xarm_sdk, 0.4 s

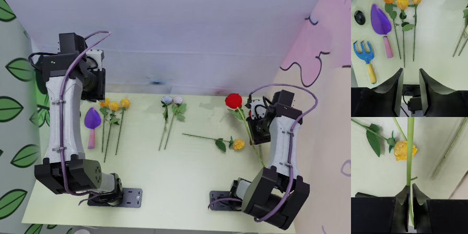R 198 -285 120, 31 13 -94, 26 -97 -5, 4. L 268 271 274, 47 2 -88, 1 -100 -1, 26. Camera -157 0 870, 52 1 -86, 3 -100 0
right.set_servo_cartesian([198.1, -285.1, 120.1, -176.9, -19.3, 13.9])
right.set_gripper_position(41)
left.set_servo_cartesian([267.8, 270.9, 274.2, -179.1, -28.0, 0.0])
left.set_gripper_position(253)

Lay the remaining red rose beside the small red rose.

right.set_servo_cartesian([199.1, -304.0, 37.8, -179.1, -20.1, 3.3])
right.set_gripper_position(0)
left.set_servo_cartesian([267.8, 271.1, 274.2, -179.0, -28.0, 0.0])
left.set_gripper_position(252)
